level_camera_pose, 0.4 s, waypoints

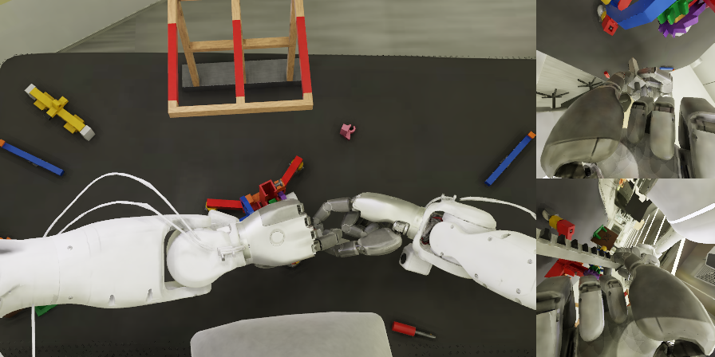R 89 867 188, -85 33 -41, 35 -24 -91, 13, tips -45 -81 193, -43 -100 194, -28 -73 100, -8 -77 94, 10 -85 84. L 78 856 189, 48 83 30, 75 -56 35, 23, tips -48 77 193, -47 109 192, -28 77 99, -7 79 94, 11 85 83. Camera 1015, 0 95 32, 100 0 0
R522717297415533459535476409013t500500500i500500500m500500500r500500500l500500500 L520714297548583530575444535023t500500500i500500500m500500500r500500500l500500500

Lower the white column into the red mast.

R522717297416534458535476410028 L520714297548583530575444535000
